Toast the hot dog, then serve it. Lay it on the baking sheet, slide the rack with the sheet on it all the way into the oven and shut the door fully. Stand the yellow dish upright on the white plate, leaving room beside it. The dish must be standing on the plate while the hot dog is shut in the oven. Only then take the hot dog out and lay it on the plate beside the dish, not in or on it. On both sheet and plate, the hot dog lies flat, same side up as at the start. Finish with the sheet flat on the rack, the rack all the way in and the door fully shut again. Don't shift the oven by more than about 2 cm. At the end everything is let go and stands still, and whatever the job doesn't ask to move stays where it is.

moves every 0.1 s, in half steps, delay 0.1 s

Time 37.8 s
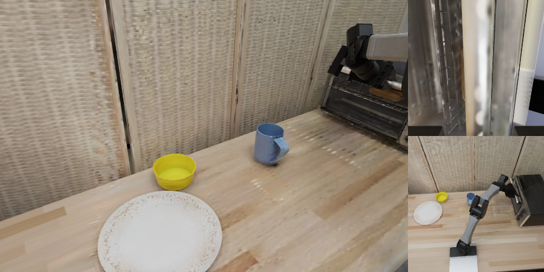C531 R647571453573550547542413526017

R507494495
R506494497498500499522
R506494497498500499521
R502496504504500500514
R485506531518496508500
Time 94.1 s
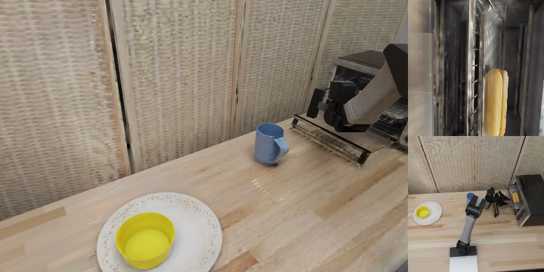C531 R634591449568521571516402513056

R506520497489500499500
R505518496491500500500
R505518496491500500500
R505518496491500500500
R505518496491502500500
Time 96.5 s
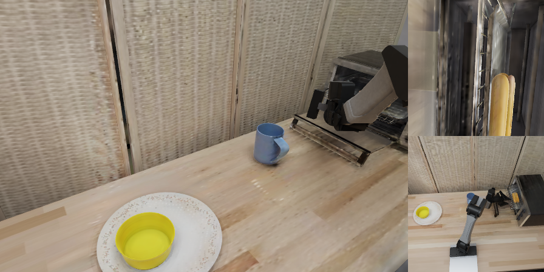C531 R634593452568522570515403516056

R502512501
R503512499498500499460
R501512498498500499460
R501510498498500499460
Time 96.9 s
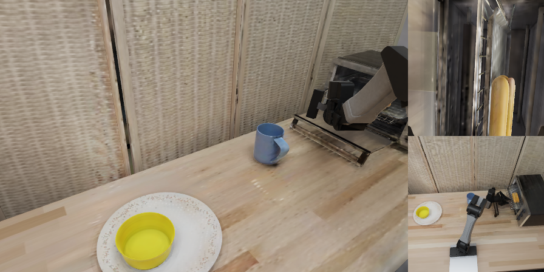C531 R634593452568522570515403516032

R501506498498500499479
R500504500500500500494
R500506500500500500494
R500506500500500500494
R501506498
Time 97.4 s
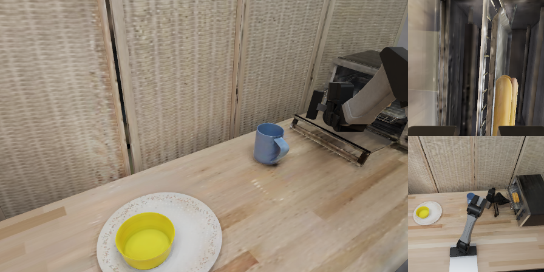C531 R635594452568522570515402516007

R500504500
R501504498
R500504500
R501504498
R501504498
hold
hold
R500504500
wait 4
R487506490
R473506483
R460508473
R454508463
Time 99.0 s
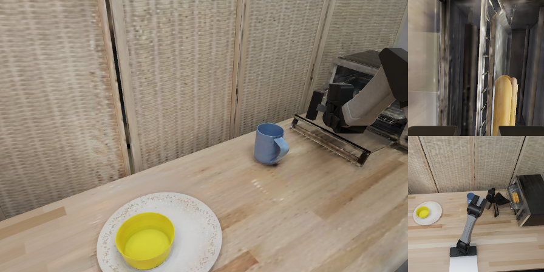C531 R634594452568521571515402514007

R446510458493502501494
R446510458493502501494
R449508460495502502494
R450508463
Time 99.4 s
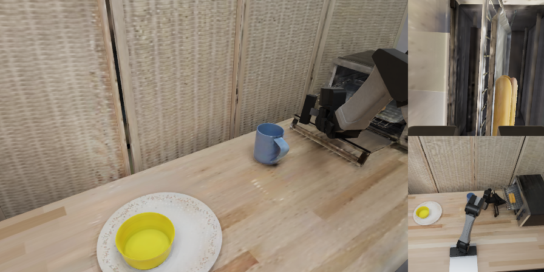C531 R627595447568520570514402515007

R464504470
R477502480
R487502486498500503536
R490500490498500503536
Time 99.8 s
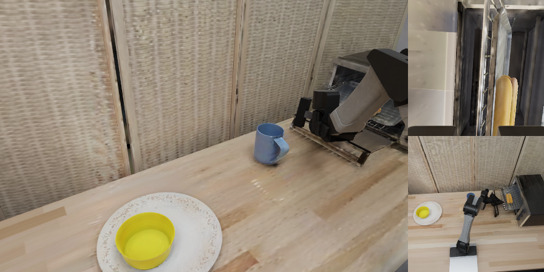C531 R623596445568520570513402515009

R490500490498500503531
R489486496501500503510
R488478500
R489476503506498501500
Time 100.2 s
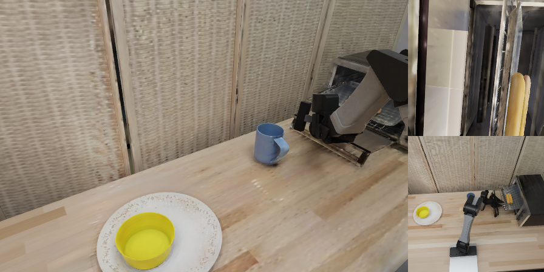C531 R623599443569524569514403519044

R494474503507500499500
R496476502507500499500
R502484501
R490490490
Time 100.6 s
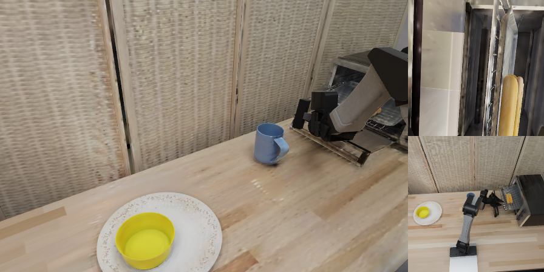C531 R622597443568523570515403518043

R477492480
R467492470
R463490468
R474472474
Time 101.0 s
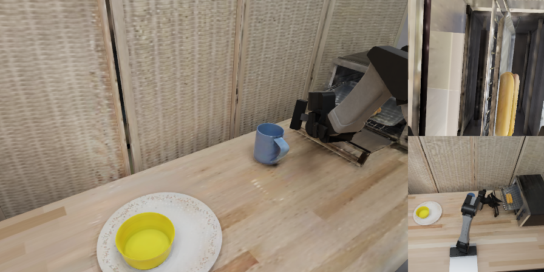C531 R618596440567523570514403519043

R486456480
R500428488502504504500
R506410490500504504500
R518420492492498523521
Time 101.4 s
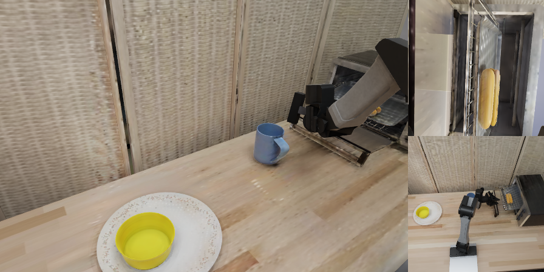C531 R615587437567521571515402515043

R527434497488494541521
R535464499483488559512
R546494496478486572500
R542524491470482577500
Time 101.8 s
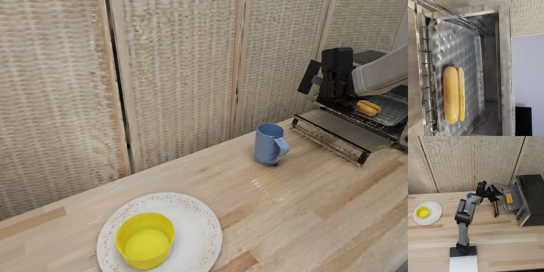C531 R619570437561531573533406513065

R529538489467478583500
R520538486467476587500
R513528485470476589500
R509518484474476591500
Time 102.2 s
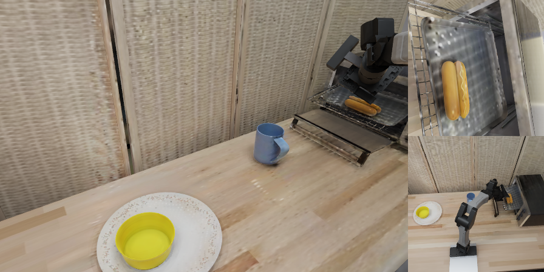C531 R628569437543554572560423521065

R504516484476476592500
R501524487475474589500
R497540485472472590500
R488550481472474578500
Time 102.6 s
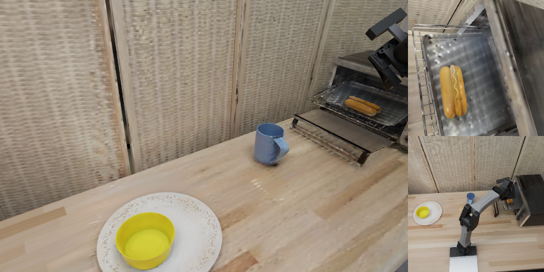C531 R637562436511568572585455529065

R479546481474478566500
R469540482481484546500
R469530489485488531500
R476526493489492519500
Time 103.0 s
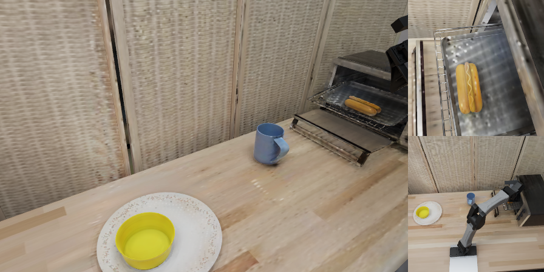C531 R638565434488574566591481538065

R488522500492494514500
R495522504494496510500
R499522506495498509500
R500520504496498507500
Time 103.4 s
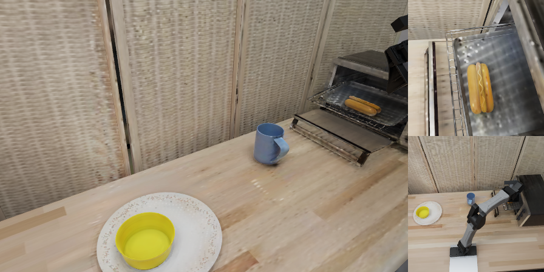C531 R636566433482575564590487541065

R499514502
hold
R503496502
R503496502
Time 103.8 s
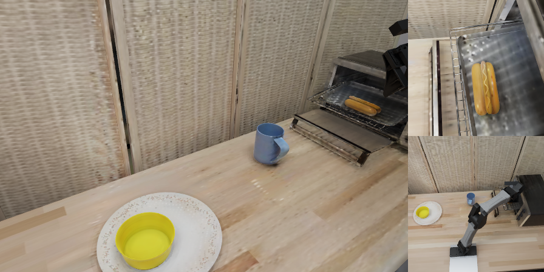C531 R635568433479575562590490542065

R504496500
R504500500
R504500500
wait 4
R497510517498498499500
R495520534499494497500
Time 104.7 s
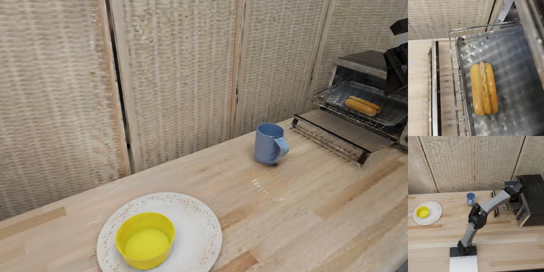C531 R635568434479575563590490542065

R488534550498490499500
R483544555496488500500
R477542565498486499500
R473536568499486497500
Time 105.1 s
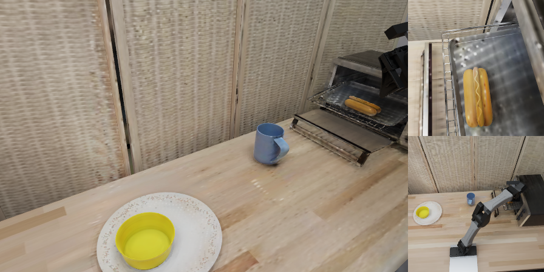C531 R637573441478575562590491543065

R476532560502488497500
R479530553505492496500
R482532540505494496500
R486532541507496495500
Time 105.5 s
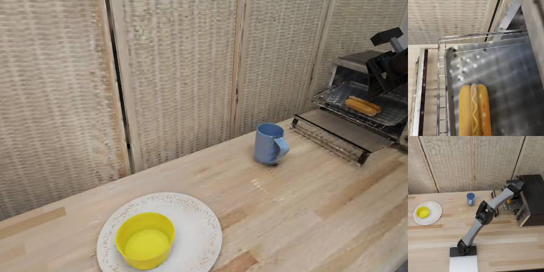C531 R634578449476575561588491547065

R487532539507498495500
R487540536
R483550530499498497500
R484558525
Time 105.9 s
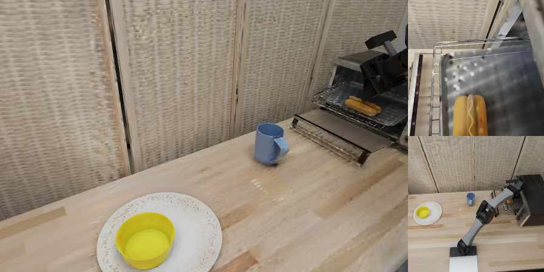C531 R633582455476573564587488548065

R483558513494498499500
R485550506493500501500
R487534502
R489526503
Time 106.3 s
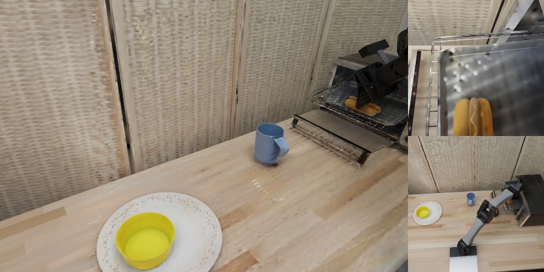C531 R632588456474575562587490548065

R490522501497500498493
R490522501497498498493
R490522501497498498487
R490522501497498498487
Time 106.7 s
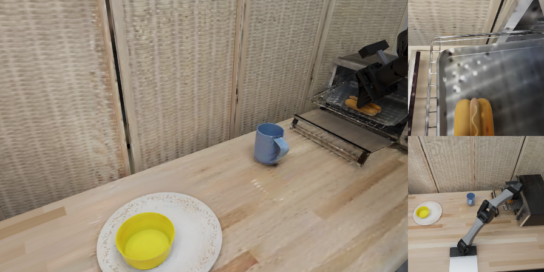C531 R632588457474574562587490548053

R490522501497498498487
R494520499495500497487
R496520495494500499493
R498520492494500499487
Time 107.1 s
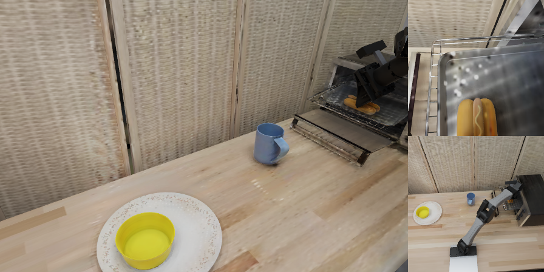C531 R631589458475574562587488549044

R499518490493500501493
R499518490493500501493
R499518490493500501493
R499518490493500501490
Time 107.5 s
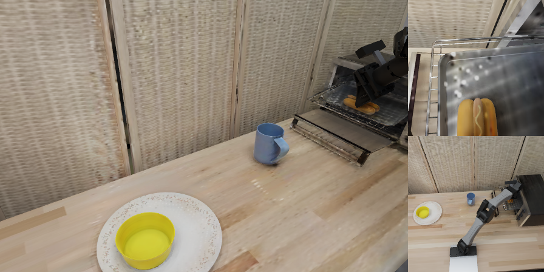C531 R631589458475574563586488549044

R499518490493500501490
R499518490493500501490
R499518490493500501490
R499516490493500501490
R499516490495500502490
R499516490495500502490
R499516490495500502490
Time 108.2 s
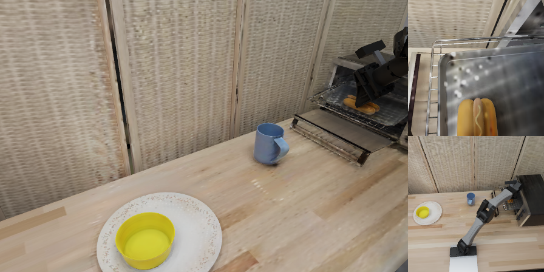C531 R631589458475574563586488549043

R499516490493500501490
R499516490493500501490
R499516490493500501490
R499516490493500501490
R499498490493500501490
R498480487493500501490
R497460485495500502490
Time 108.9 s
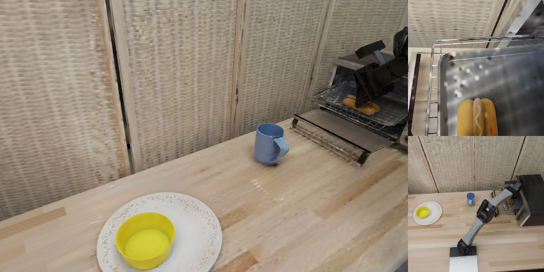C531 R631589458475574562586488549043

R498442483
R495408476
R496374475
R481352469512500500490
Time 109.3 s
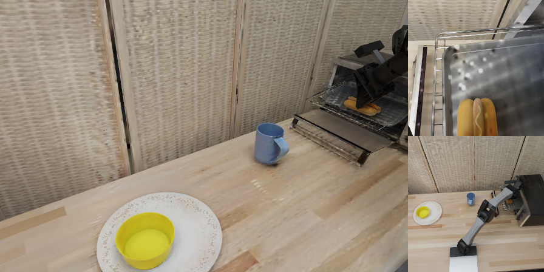C531 R630589455474579556587493550043

R464340461516498500490
R429368439515496502490
R401374423517494503490
R380378416524494502490
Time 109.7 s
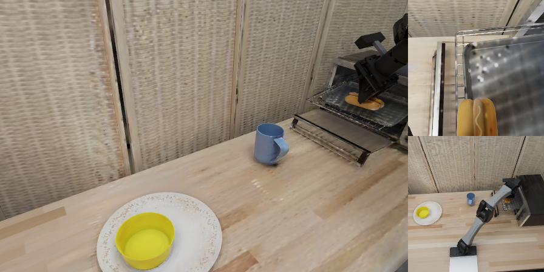C531 R623582445472584547586499551043

R380372439536496502490
R386382454542498503490
R390392459541500505490
R389402456538502506490
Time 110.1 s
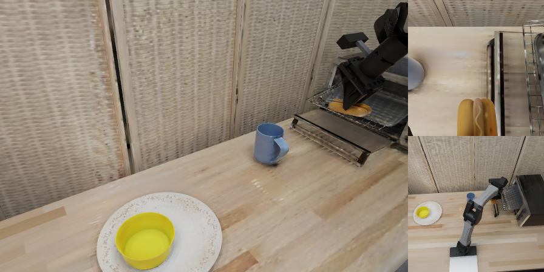C531 R602577426469585542583503556043

R386404454535502508490
R384406453535502511490
R382408452534502512490
R383418448532502513490
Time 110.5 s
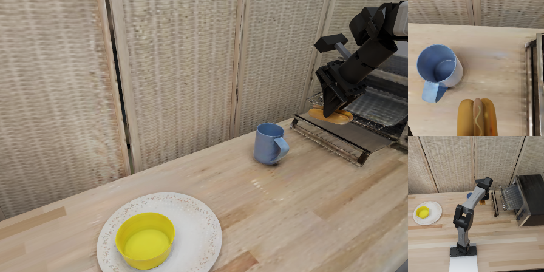C531 R582576412467585540580503560043

R379424446531504515490
R379432446530504517490
R381438447529506518490
R384442453529506521490
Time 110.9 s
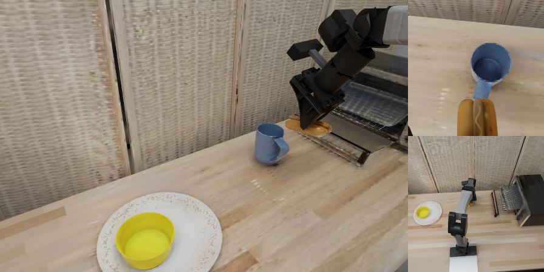C531 R563577396466586538576501565043

R386446458528506523490
R386450458527508525490
R382452461526508526490
R380454460525508528490
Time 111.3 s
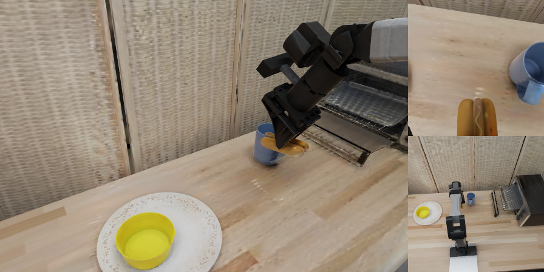C531 R546581382466587537573499568043

R379456462524506530490
R377464462523506532490
R373474460519506531490
R370482459516506529490
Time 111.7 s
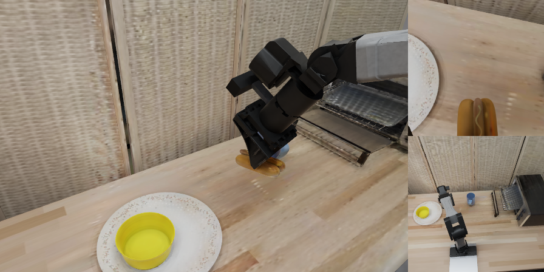C531 R531585370465585539570496571043

R368482458515506531490
R365478458514506533490
R361472458512506536490
R370460470511506538490
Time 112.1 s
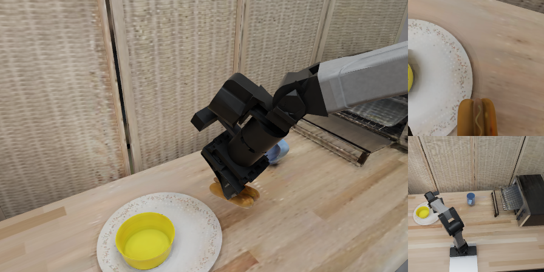C531 R517595358467586540567491574043

R377444481509506542490
R402426502508508543490
R420418515509508542490
R435416518508508539490
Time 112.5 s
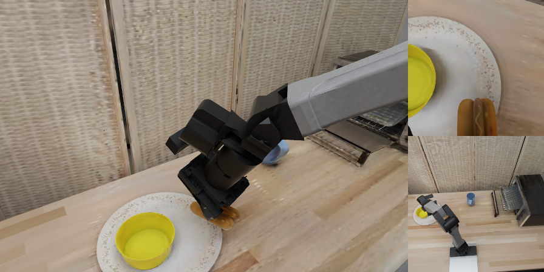C531 R508600352466585541567491574043

R440418517506506538490
R439420514504504537490
R440422512504502537490
R446426511504500534490
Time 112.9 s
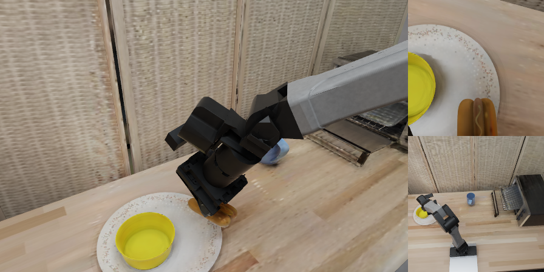C531 R506598353464583543569492572043

R461442508501500526490
R480462503500500516490
R493482501499500506490
R502502497
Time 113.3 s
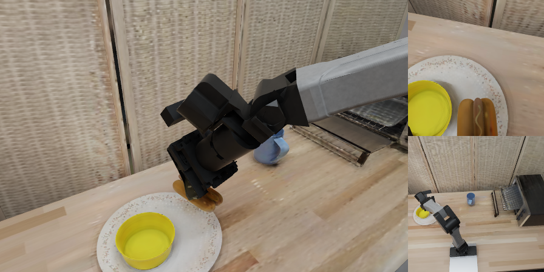C531 R499589354454576546570500572043

R506508497
R506508497
R507508499
R507508499
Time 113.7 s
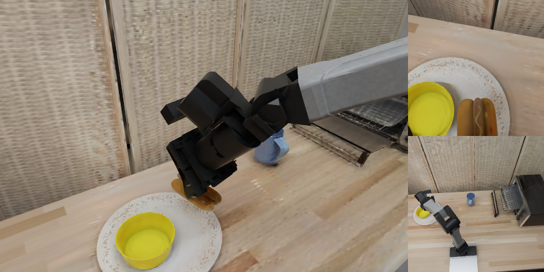C531 R499589354453576545569501572043

R507508499
R505506498
R504506500
R502504501
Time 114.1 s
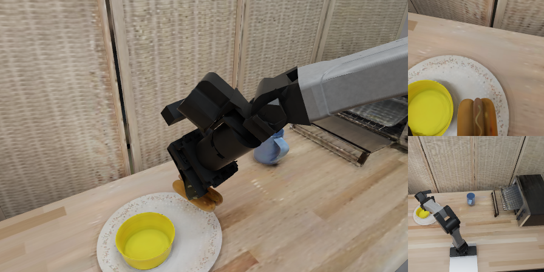C531 R500590354454577545569500572043

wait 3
R490522513
R482540524
R470562536500498500490
R463572546
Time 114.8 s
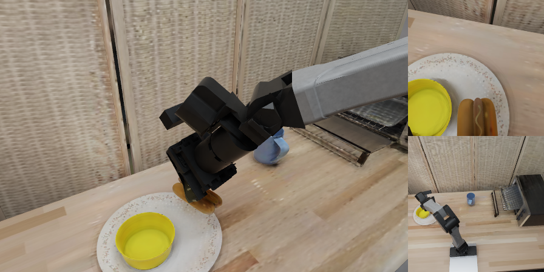C531 R499593355455578544570499572043

R464568539502496505490
R465558529503496506490
R471552518504496509490
R477556512503496506490
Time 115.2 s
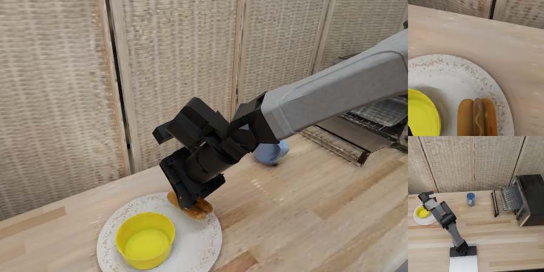C531 R495603360456578544570499572043

R488560509
R493560508
R498550508
R499542506
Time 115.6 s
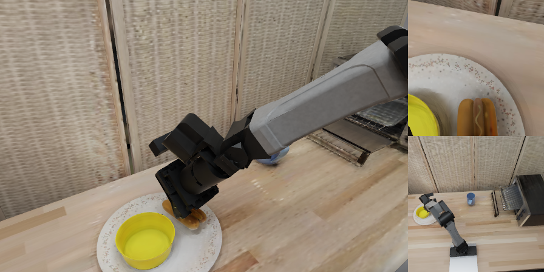C531 R492611361454578544569500572043

R501530507
R504522505
R505518503
R507518504
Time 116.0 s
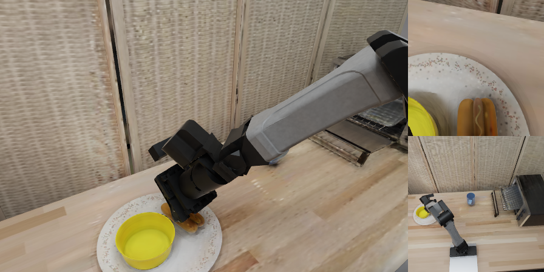C531 R492613361453577544569500572043

R510518503501498498514
R510520503501498498512
R510518503499500497509
R504512500
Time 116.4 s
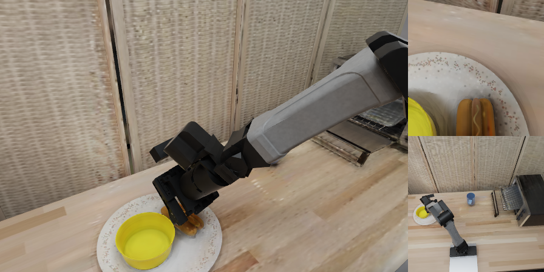C531 R492614361453576544569500573058

R502504501
R501500498
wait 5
R516488493498500492500
R529478489494500485500
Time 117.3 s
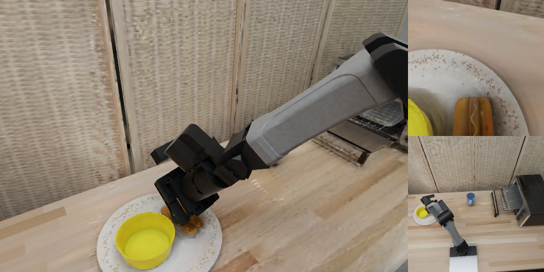C531 R492615362454577544569500573054

R534458485494500483500
R528434486494500485500
R527396488498500492500
R528372486498500495500
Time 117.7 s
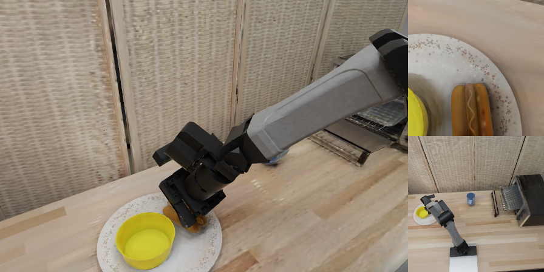C531 R497613360461582541569496573054

R535356495500500500500
R542352503501502503500
R574374523500508504500
R603396542499514502500
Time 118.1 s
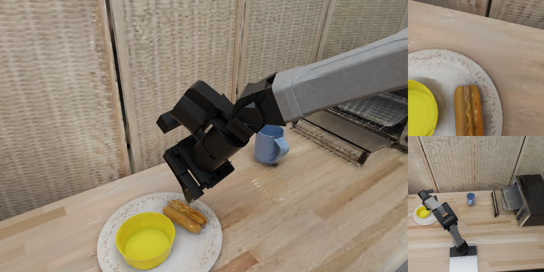C531 R501594360459581542569497572054

R633418552498516496500
R652436552496516491500
R664452547495514484500
R664456547497510480500
